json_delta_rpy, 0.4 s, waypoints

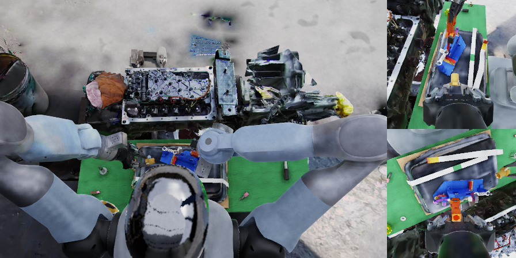R 320 -50 704, 30 15 -94, 25 94 22, 22. L 271 144 663, 8 -48 -88, -98 -20 2, 30. Camera -28 -38 1726, 38 1 -92, 6 -100 1

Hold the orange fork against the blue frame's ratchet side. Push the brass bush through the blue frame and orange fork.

{"right": {"position": {"x": 0.0, "y": -0.1, "z": 0.0}, "rotation": {"roll": -0.1, "pitch": 0.0, "yaw": 0.0}, "grip": 0.00}, "left": {"position": {"x": -9.8, "y": -55.6, "z": 1.3}, "rotation": {"roll": -7.0, "pitch": 11.8, "yaw": 20.9}, "grip": 0.00}}
